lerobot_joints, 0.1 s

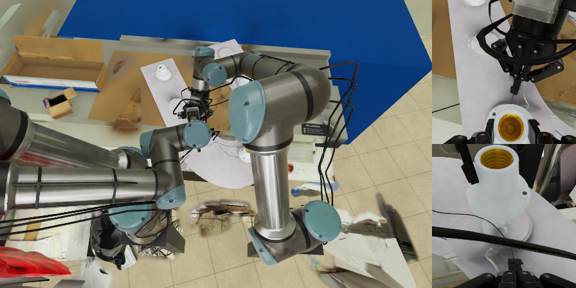R joints 113 -56 90 -98 -74 31, 414 127 31, -50 9 -86, 20 98 0, 1. L joints 17 -117 150 -125 -60 -265, 324 124 109, 48 11 -87, 21 -98 -1, 43. Camera -144 39 942, 46 0 -89, 5 -100 2
{"right_j1.pos": 113.3, "right_j2.pos": -55.9, "right_j3.pos": 89.7, "right_j4.pos": -98.0, "right_j5.pos": -73.5, "right_j6.pos": 31.0, "right_grip.pos": 1, "left_j1.pos": 16.5, "left_j2.pos": -117.2, "left_j3.pos": 150.2, "left_j4.pos": -124.9, "left_j5.pos": -60.3, "left_j6.pos": -264.8, "left_grip.pos": 49}

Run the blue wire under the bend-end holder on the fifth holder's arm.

{"right_j1.pos": 113.9, "right_j2.pos": -55.7, "right_j3.pos": 89.2, "right_j4.pos": -97.5, "right_j5.pos": -74.0, "right_j6.pos": 30.1, "right_grip.pos": 0, "left_j1.pos": 15.8, "left_j2.pos": -118.1, "left_j3.pos": 150.1, "left_j4.pos": -123.5, "left_j5.pos": -60.3, "left_j6.pos": -265.6, "left_grip.pos": 4}
